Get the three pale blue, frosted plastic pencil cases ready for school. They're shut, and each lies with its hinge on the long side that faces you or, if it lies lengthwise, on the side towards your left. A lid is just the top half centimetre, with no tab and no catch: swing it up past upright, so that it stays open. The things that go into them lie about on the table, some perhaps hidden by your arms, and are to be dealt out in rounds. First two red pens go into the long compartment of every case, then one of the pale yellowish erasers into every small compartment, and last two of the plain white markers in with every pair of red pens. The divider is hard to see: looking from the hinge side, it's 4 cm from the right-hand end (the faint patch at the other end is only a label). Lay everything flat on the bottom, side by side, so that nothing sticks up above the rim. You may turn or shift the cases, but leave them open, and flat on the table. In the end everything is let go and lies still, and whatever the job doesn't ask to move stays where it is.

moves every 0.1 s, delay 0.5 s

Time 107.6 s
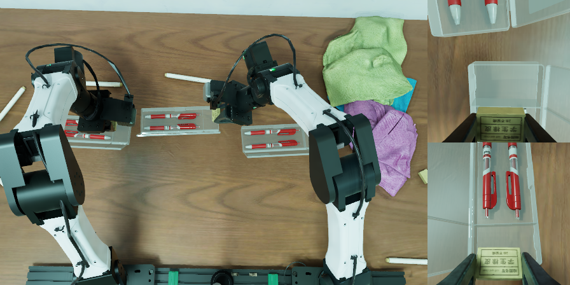C572 R505719341436577498499501600033 L439718334524597503494505400033

L504503500
L504503500
L505503500
L505503500
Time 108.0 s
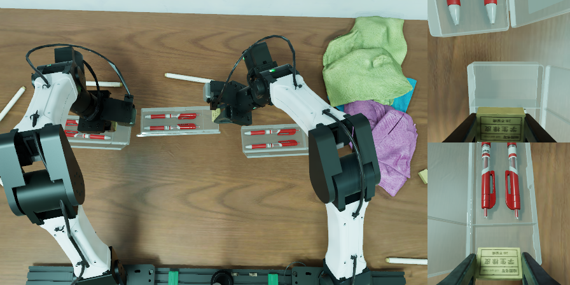C572 R505719341436577499499501600033 L439718334524597503494505400033

L505503500
L504503500
L504503500
L504502500
L504501500
L504501500
L504501500
L504501500
L503501500
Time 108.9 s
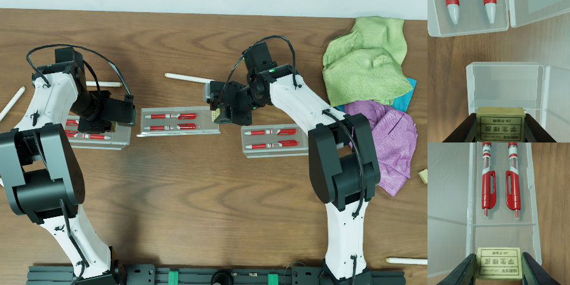C572 R505719341436577499498500600033 L439718334524597503494504400033

L502501500
hold
hold
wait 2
R496502502501499501490 L506503499498501500490
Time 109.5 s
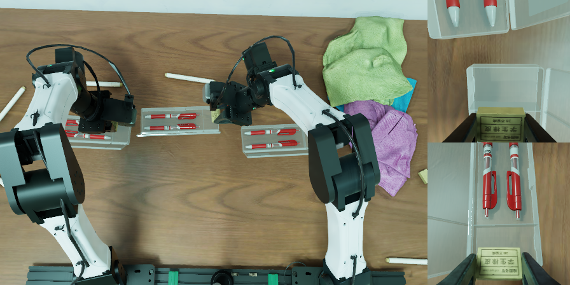C572 R505719341436577498498500600033 L439719334525597503494504400033

R491504503502499502490 L513505497497501500490
R487508504503498503490 L515510498496501500490
R486511506503498503490 L515513499496500500490
R491513504 L509515499496500500490
R495513504 L504514500497499500490
R496505508502500502490 L501512500
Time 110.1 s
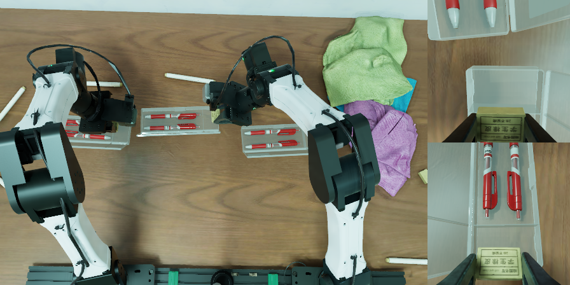C572 R504720341436577498497500600033 L440720334526597501495503400033

R495499511503500502490 L501510500498500501490
R495498510502500502490 L499507499
R495497509502500501490 L496506499
R497500505501500501490 L496502501
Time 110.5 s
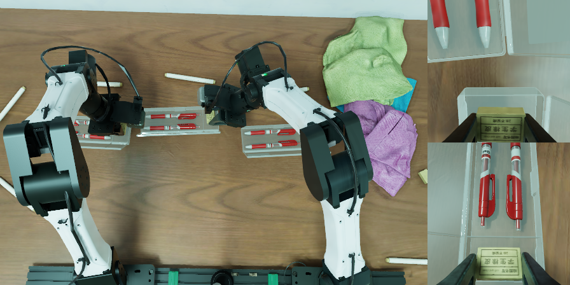C572 R501724342435576499495498600033 L444724333526596497494498400033

R499503501500500501490 L497501502
R499503501 L498500502
R499503501 L498500502
R499502501 L497499502
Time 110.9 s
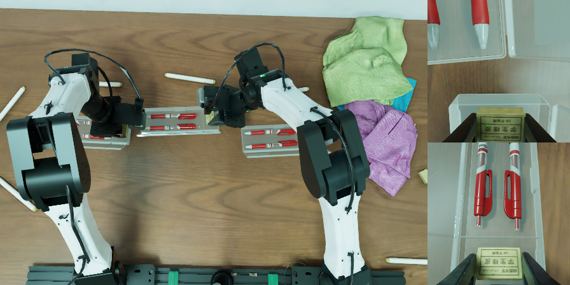C572 R501726342435576498495498600033 L444727333527596495495496400033

R499502501 L497499502
R499502501 L498499502
R499502501 L498499502
R499502501 L498499502
R499502501 L497499502
L497499502
L498499502
L498499502
L498499502
L497499502
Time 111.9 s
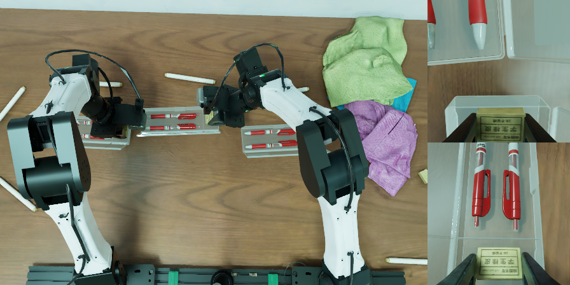C572 R501727343435576499495498600033 L444727332527596495495496400033

L497499502
L497499502
L498499502
L498499502
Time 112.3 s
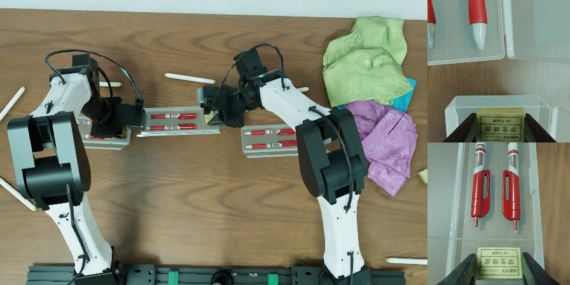C572 R501727343435576498495498600033 L444727332527596495495496400033

L498499502
L498499502
L498499502
L498499502
L498499502
L499499502
L500499502
L500499502
R501500500500500500514 L500499502501500499514
R501500500500500500511 L500499502501500499511
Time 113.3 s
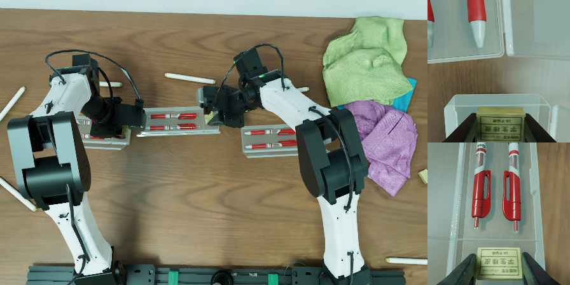C572 R501727343435576498495498600033 L444727332526596494495496400033

R498479505503500501510 L499482507504500500510
R496459510506500502500 L499466513507500500500
R507441510505504501500 L494448509507494501500
R516422513505508501500 L490435501506489502500
R536417506503516497500 L477432487503475504500
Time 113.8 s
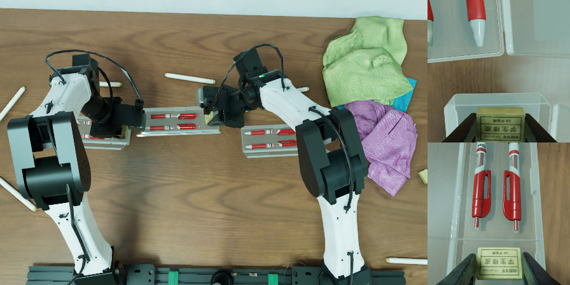C572 R501727342435576498495498600044 L444727332525597494494496400043

R554423502500523494500 L466437476501463505500
R573445493495531490500 L454455468500449505500
R584469486490536488500 L448471463499440505500
R588486483487540487500 L447487458497434503500
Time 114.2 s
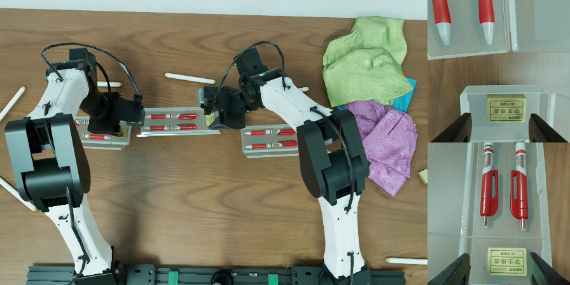C572 R503722339436577494496504600043 L443718333525597496496497400043

R590491482487543487500 L448495458497431502500
R589491481488545488500 L449497457498429501500
R589489481488547488500 L450497456499428501500
R589490480488549489500 L450496457501428501500
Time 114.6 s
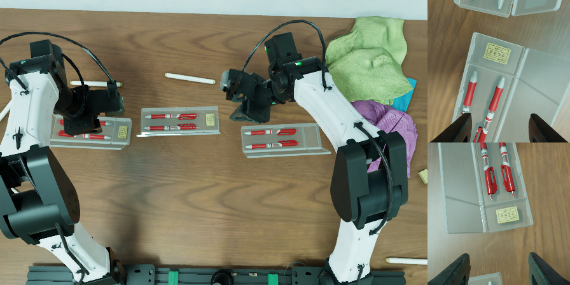C572 R522704337441581506523509597043 L429702326519598508537501407043

R589491480488551489500 L450496457502427500500
R590491478487553490500 L450497456504427500500
R590491477487555491500 L451497456505427500500
R591492480487556491500 L455504457504431499500
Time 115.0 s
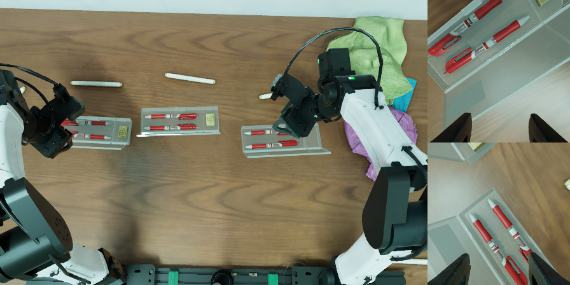C572 R551704330455588515564520574043 L411701314507598517588502453043

R592494482486557491500 L458510459503435498500
R592492482487557491500 L469519466503447498500
R594490483488557491500 L478527472502458498500
R594491480487556491500 L493537480500473497500
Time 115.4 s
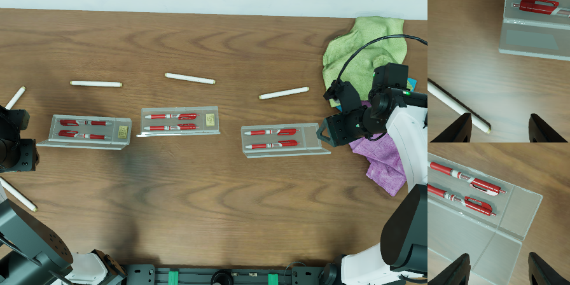C572 R579704323472594520594523526043 L392701302492598520597503523043

R594491478487555492500 L500541485499484497500
R589493479487552492500 L505532488498491497500
R585493479488548492500 L506521489497493497500
R568502484490538492500 L504512490498495498500
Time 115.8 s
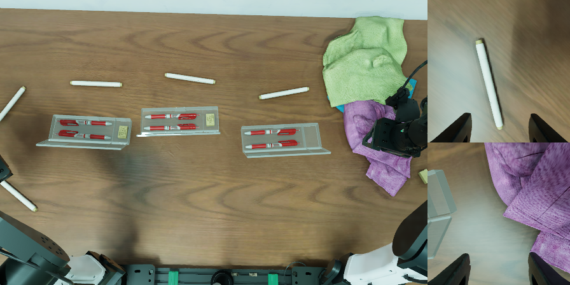C572 R607705315486598516592519466043 L379704294480596519570501571043

R555509488493529491500 L502510492498495499500
R530522489493518494500 L505510492498497498500
R516529490494510495500 L506510493499498498500
R508522491495505496500 L506508493
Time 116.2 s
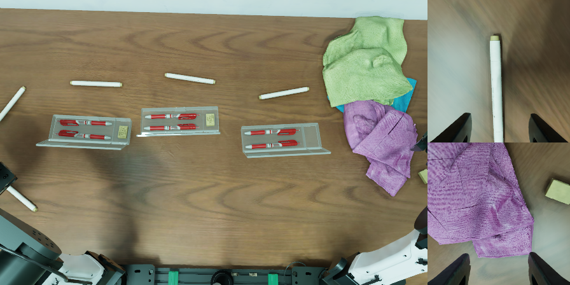C572 R633705308494600506560509421043 L378714292480597517563499578043

R504515489495503498500 L505507493499498498500
R506506492496502497500 L505506493499498498500
R507502493497502496500 L504506493499498498500
R504501496498500497500 L505506493499498498500
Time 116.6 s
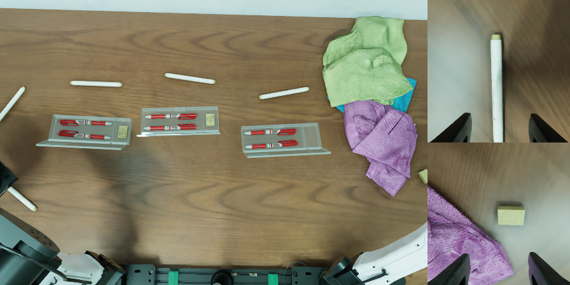C572 R644713306498600502541503409043 L378715292480596517562499578043

R501501498498499498500 L504506493499498498500
R502499499498499497500 L504506493499498498500
R503499498498499497500 L504506493499498498500
R503499497498499498500 L505506493499498498500
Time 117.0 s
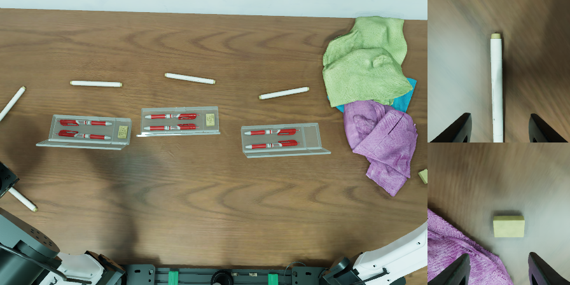C572 R643718305497600500540502408043 L378715292480596517562499578043

R503499497498499498500 L505506494
R504499497498499497500 L504505495
R503499497498499498500 L503504495
R503499497498499498500 L503504496
